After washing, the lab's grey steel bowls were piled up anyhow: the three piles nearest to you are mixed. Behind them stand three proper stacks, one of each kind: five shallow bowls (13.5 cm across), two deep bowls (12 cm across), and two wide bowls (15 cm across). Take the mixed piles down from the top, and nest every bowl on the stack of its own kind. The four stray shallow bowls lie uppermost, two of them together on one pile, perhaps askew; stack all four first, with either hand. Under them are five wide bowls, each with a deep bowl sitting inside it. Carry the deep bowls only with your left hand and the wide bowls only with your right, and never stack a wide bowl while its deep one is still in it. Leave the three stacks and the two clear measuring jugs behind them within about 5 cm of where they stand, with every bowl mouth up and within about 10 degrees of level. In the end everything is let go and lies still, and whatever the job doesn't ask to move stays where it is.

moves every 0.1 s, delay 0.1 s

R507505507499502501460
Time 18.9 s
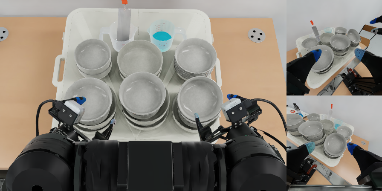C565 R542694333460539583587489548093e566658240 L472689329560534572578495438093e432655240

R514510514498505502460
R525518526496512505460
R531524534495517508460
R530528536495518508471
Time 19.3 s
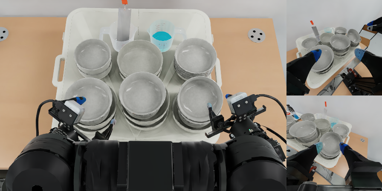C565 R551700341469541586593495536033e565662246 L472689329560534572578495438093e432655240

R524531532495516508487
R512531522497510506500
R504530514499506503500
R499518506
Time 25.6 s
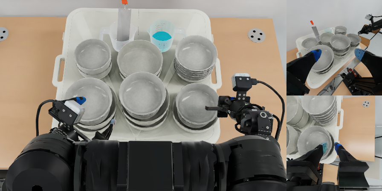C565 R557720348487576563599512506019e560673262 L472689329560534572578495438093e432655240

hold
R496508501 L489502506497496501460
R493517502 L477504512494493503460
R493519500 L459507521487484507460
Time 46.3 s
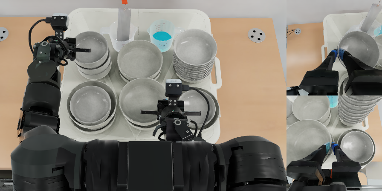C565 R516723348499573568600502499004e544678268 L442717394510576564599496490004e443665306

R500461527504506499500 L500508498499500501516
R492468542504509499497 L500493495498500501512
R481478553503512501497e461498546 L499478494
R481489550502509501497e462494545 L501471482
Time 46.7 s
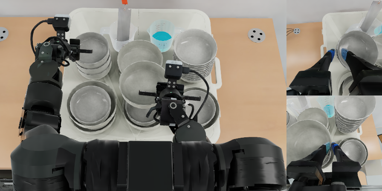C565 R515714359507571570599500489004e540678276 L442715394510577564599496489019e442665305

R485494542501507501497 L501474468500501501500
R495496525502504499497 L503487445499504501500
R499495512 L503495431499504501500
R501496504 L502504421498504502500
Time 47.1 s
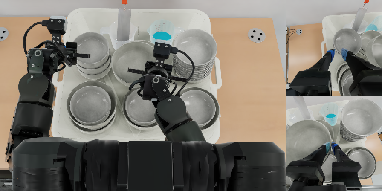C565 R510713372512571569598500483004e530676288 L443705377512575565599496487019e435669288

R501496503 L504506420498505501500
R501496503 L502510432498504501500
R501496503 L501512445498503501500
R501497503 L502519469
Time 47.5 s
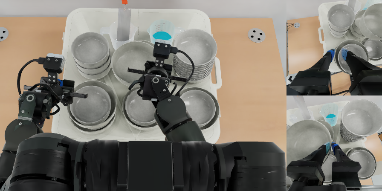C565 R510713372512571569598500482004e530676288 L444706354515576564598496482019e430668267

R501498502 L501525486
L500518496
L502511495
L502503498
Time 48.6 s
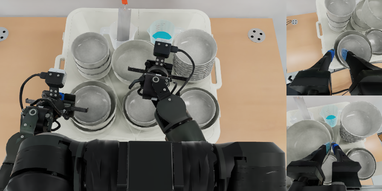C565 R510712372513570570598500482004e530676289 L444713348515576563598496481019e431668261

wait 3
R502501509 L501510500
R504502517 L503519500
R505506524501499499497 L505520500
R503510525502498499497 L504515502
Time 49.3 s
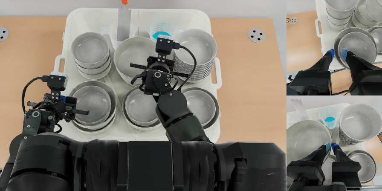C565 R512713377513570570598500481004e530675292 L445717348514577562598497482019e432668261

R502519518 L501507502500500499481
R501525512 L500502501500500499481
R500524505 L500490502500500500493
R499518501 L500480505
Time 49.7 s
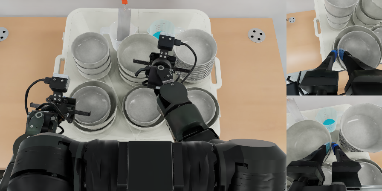C565 R514721384513569572598501481004e529672299 L445720348515577562598496482004e433669262

R498511499499498499517 L501463509
R499508497498498499517 L498450514
R500494496498499500512 L494452533504501500497
R501480496 L491462548504501501497
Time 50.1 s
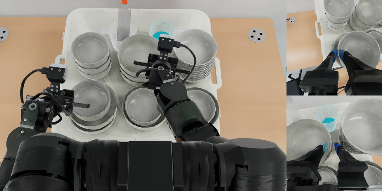C565 R513723384512570571598501482019e530671300 L445706352516578560598495481004e431668268

R494468494501496500500 L488473563503500501497
R491468489500494499500 L490480570
R475478477500487499500e516507488 L491486562
R465486469500482500500e514508484 L495490550
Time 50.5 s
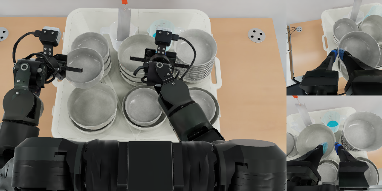C565 R510711382508569572599501488019e533673297 L441700373514578561598497481004e431668285

R456499457498477500500 L498495527
R451504453498474499500 L500495511
R450507451498472499500 L501497503
R451508452498473499500 L501497502
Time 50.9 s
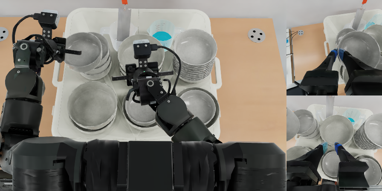C565 R492708367485569571598501519019e536676291 L439699382514578561598497482004e433666295

R461511461498478499500 L501497502
R468514469498482499500 L501497502
R482519484498489499500 L501497502
R491526493498494499500e502498506 L501498501
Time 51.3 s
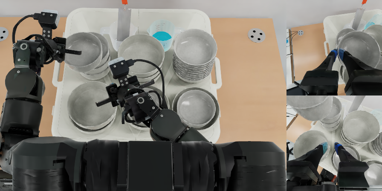C565 R478711355467569564589501545019e537677288 L439699383514577562598497482004e433666295

R498519496498498499500e503498506
R501508498
R502503499
R502503499
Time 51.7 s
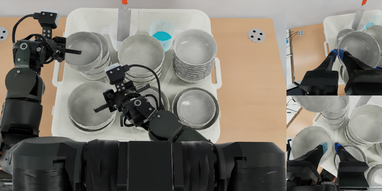C565 R476716354464570562587502548019e537677289 L439698383514577562598497482004e433666295

R502503498
R502503498
R501503498
R500502498
R500502499
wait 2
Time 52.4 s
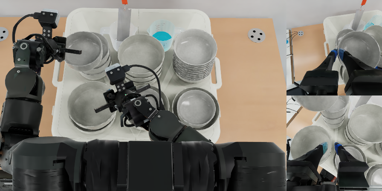C565 R476717354465570562587501549019e537677289 L440698383514577562598497481004e433666296

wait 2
L501501509
L503501518
R499508499 L505506525
R498517498500500499500 L505510528501500501497
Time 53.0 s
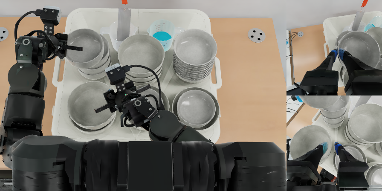C565 R477718354465570562588501548019e537677289 L441699389515576563598497481004e435665300

R498519497e499499505 L504520521
R496515497e500498507 L503526514
R499505502501499499481 L500525505
R501500503501500499481 L500520501
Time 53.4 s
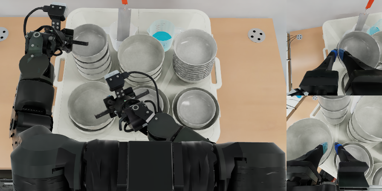C565 R476724353466571561587500549008e537676290 L442707395514576563598497481004e439663306

R503490506501500500492 L499511500499500500516
R505481509 L499509497498500501516
R518468518502504501500 L497496497498500501512
R529459525502508501500 L496483498
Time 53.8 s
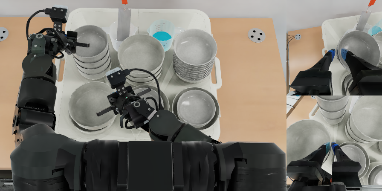C565 R479720354467573560588500548004e539676292 L443708396515576563598497480019e440663307

R544457531503518502497 L495476492
R552459532503525502497 L491475486
R557472533502527502497 L485484470
R558481536503527501497 L480489460
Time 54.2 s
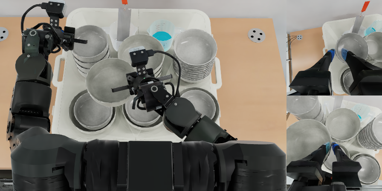C565 R498707365485572568598501520004e545675294 L442698391516575564598496480019e436664301

R549490532502520500497e496500500 L478498459498499502500
R538495527501513500497e492501500 L481500466
R519499513500506502497 L489502480
R503499504 L493502491
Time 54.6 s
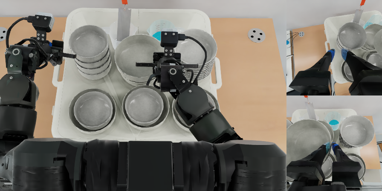C565 R515705375502572570600500497004e545674295 L436697378515576564598497480019e430666291

R497497502 L497502497
R497497502 L497502498
R497497501 L497502498
R497497501 L497502498
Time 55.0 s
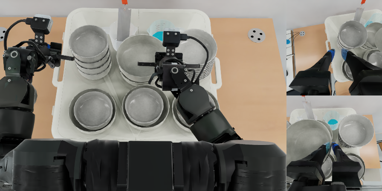C565 R515705375501571570600500498004e545674295 L436697378515576564598497480019e430666290

R498498501 L498502498
R498498501 L498502498
L498501499
hold
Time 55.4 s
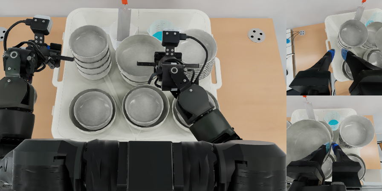C565 R514705375500571570600501499004e545674295 L435697378515576563598497480019e430666290

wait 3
R500500509 L512505495500501500500
R500501518501500499497 L523511491500502500500
R502506525502500498497 L544519483500507499500
R503512527502499497497 L558525477500510499500
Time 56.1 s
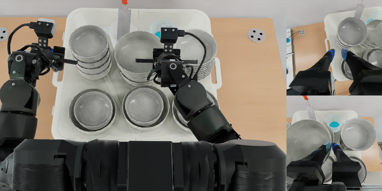C565 R513705381500569572600500500004e543673298 L441701375515576563598498478019e432668287

R503520520 L566529474499513498500
R503525514 L567529473499514498500
R503523507 L566528473499514499500
R503520502 L567529473499514498500
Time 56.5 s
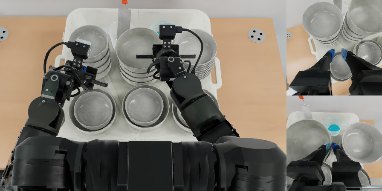C565 R514713387501568573600498501004e539671302 L465712365525577558593499462019e438673281

R502512500499501500514 L560528477500512498500
R502508498498501500507 L552528479499510498500
R504493497 L532528488499506499500
R505479497 L518528496499504499500
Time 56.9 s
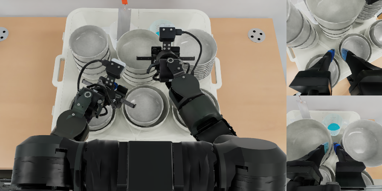C565 R513715387500569573600499501012e538671302 L483721358534577555587497451019e444676279

R507465493e521500498 L506518499
R512460488e525501496 L503505501
R515473475500500498509 L504498502
R517489464500500499509 L504498501
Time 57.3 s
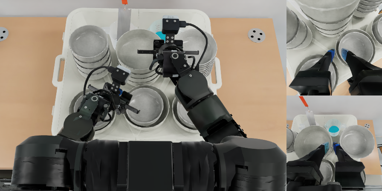C565 R515699383499568573600501501014e545672299 L485727358534577553586497450019e446677280

R518510460498500499505 L504499500
R517518464e508513461 L504499501
R512514479e499509473 L503499500
R507509491
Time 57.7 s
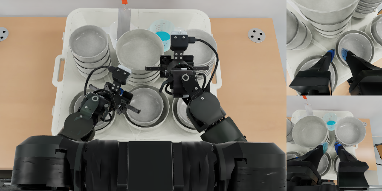C565 R521704370500569572600498501019e551675289 L486727358535577553586496449019e446677280

R501502498
R502501499
R503501500
R503502499
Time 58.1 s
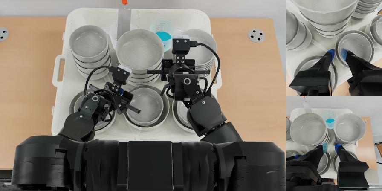C565 R521703370500569572600499501019e550676287 L486727358535577553586496449019e447677280

R502502499
R502502499
hold
L504509501
L507518502500500499500
L506520500
Re491503496 L502515501
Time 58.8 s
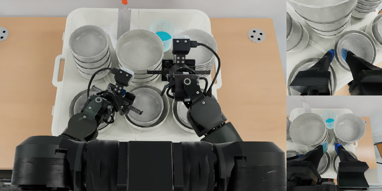C565 R521704370500569572600499501019e550676287 L488732358536576554586496449019e448677281

Re490503495 L499507502499499500481
R497501499 L498502502499499500481
L500490503500500500493
L502480504
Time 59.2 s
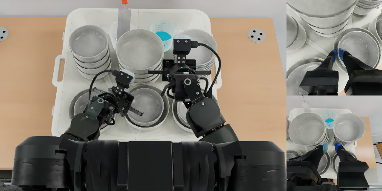C565 R522704370500569572600499501019e548676286 L488733358535577553586496449004e449677282

R498507497499494499500 L496458505
R495514492498489499500 L487442504
R494523487495480498500 L469437507503496500497
R496529484493473497500 L458440508503495500497
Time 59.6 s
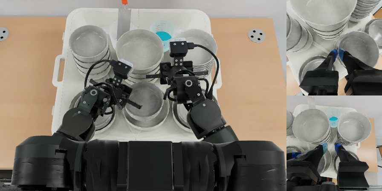C565 R518706368491571570599500513019e550676285 L486718358536578551585494448004e445676281

R498530485492470496500 L447449514502494501497
R497531486492468496500 L444454522502493501497
R497530491493471496500 L444458533503493501497
R499531494494475496500 L445460541503493501497
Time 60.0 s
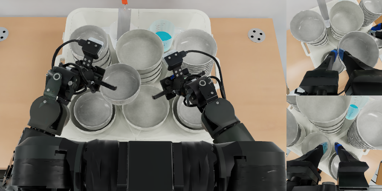C565 R515718361466578552584500554019e557674287 L467700364532578554589494455004e436672284

R499530498496484497500 L443471545502492501497
R500530502498492498500 L443480547501492501497
R500519502499497499500 L453489539501494500497
R497506500 L463493532501495499497
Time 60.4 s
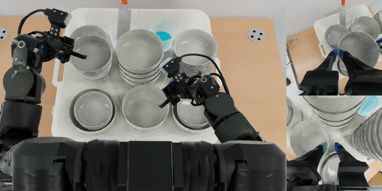C565 R516731360460583540572501569019e557672293 L444690382526577558593497463004e432665296

R498499501 L480497517
R497498501 L491497507
R497499501 L499497502
R498499500 L499497502
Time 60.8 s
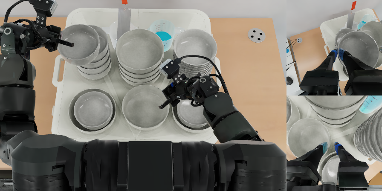C565 R516731361460582540572501569019e556672293 L439690386525578558594496465004e432662301

R498499501 L499497502
L500497502
L500498501
hold
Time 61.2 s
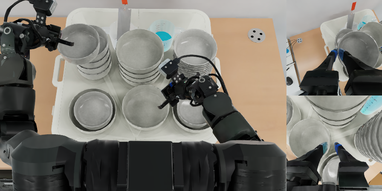C565 R515731361460582540572501570019e556672293 L439690386525577558594496465004e432662302

hold
R496509501 L502500509
R491518502501500501500 L506501517
R493519500 L510505524500501499497
R497516499 L513511527
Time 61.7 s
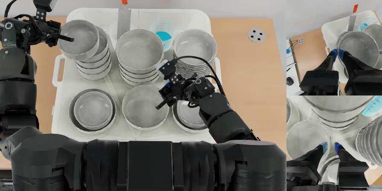C565 R513735362458581541572501570019e553672295 L440690392525577559594497465004e434660306

R500508500499500500481 L510519520
R500504499499500500481 L508524513499501499497
R501491498500500500493 L505524505
R502481497 L503520500
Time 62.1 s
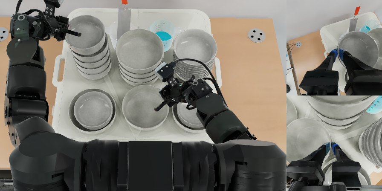C565 R512737361459582540571501570004e553672295 L443698398526576559593495465004e438657312

R502460494500501501500 L501512499499501500516
R508446493500504500500 L501508498499501500516
R508434497502508501497 L500494496498500501512
R508430501502511501497 L500478496
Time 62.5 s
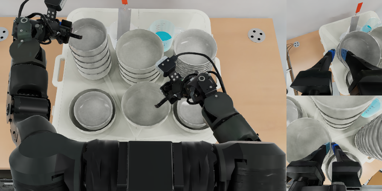C565 R513718358461583541574502567004e557672291 L443699398527577558593495463018e438657311

R507439511502514501497 L500474485e483505483
R506450521502516501497 L497480473500498501500e479511472
R504467539501519500497 L497506452498497503500
R500478553501520501497 L501521440499495502500
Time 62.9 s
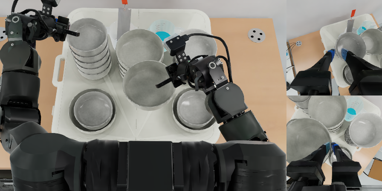C565 R517699366472582549587500549004e557670295 L443690390526575561594495466019e432660302

R499490550500516501497 L501538433498495502500
R499497542500511500497 L501543433498495502500
R499499523500506500497 L502549436497495501500
R499498509 L503552437497494501500
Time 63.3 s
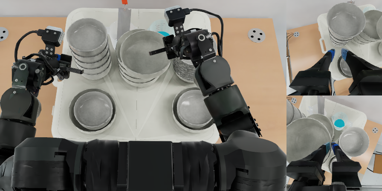C565 R517697381480582554594500534004e550667305 L444702369521575563596496473019e429667281

L503551444497494501500
L505549449497496500500
L503541469497497499500
L502537484497498499500
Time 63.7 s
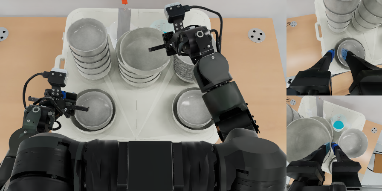C565 R517697382481582554594500533004e549667307 L444721349515576563598497480019e431668264

L501521495
L502509497
L501502499
L501502498
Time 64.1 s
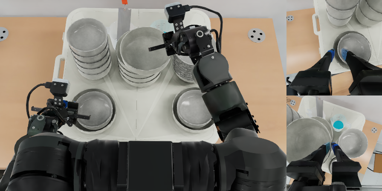C565 R517696382481582554595500533004e549667307 L444726349515576563598496481019e432669263

L501503498
L501503498
L501502498
hold
hold
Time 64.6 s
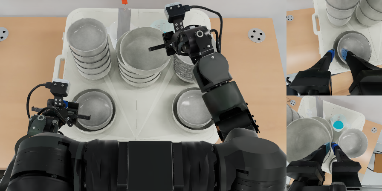C565 R517696382481582554595500533004e548666307 L444726348515576563598496481019e433670264

R497501508 L502510502
R494502515 L504519505
R491506521502500501497 L504519505
R490511523 L502514504
R493520517 L500507503500499500481
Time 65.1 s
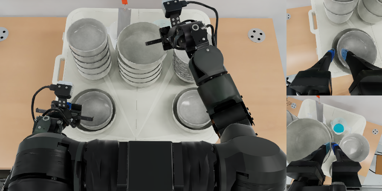C565 R514699390480581555595502532004e545664311 L445733350515577563598496481019e435671266

R496524511500500500497 L499503501499500500481
R499523505 L498491503500500500493
R501519501 L497481504
R500510500500499499517 L498461507
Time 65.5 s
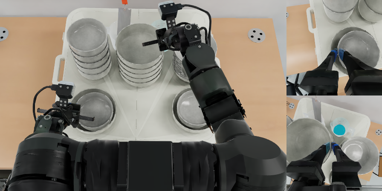C565 R512706393479580556595503531004e541662313 L446732350516578561598495480004e434671267

R501508498500499499517e505498501 L496446510
R503495497499499499512e510498501 L496435515
R507480500 L495431518503500501497
R503469495 L494430524503500501497
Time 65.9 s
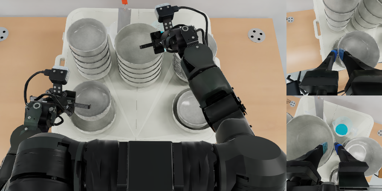C565 R511705392479581554594502533019e542662313 L445711353516579559598495481004e430668269

R495467487502500500500 L494430529504500501497
R483478469503497501500 L493435535505500501497
R477490454503496501500 L492440539504500501497
R471506444503495501500 L492457547503499500497
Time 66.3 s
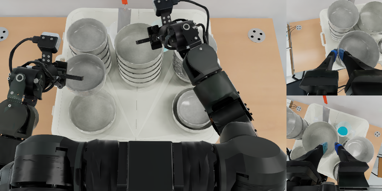C565 R505694382476579557594503534019e545665308 L443687364515578561598496480004e426665281

R467515442503494501500 L492472552
R466528446503494501500 L494486546
R465536453504494501500 L497493539
R464547461503494501500e490513474 L498497522
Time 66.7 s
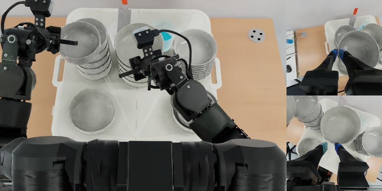C565 R493702364472574561591501541019e545673297 L440681382514577562598497482004e428661296

R461552467502494501500e484509480 L500497509e497493506
R468556477501496500500 L500497502e494495500
R471556481501496500500 L498498501
R483548489500497499500 L498497501
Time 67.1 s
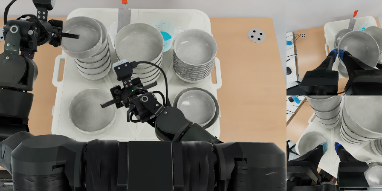C565 R478721356466569563589502546019e538676290 L441682383515578561598496481004e428660299

R491540494499497498500 L498496502
R498522498 L499497501
R500508499 L499498501
hold
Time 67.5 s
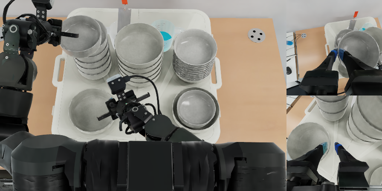C565 R476731354466571561587500548019e533676290 L441681384515577562598496481004e428660299

hold
hold
hold
hold
hold
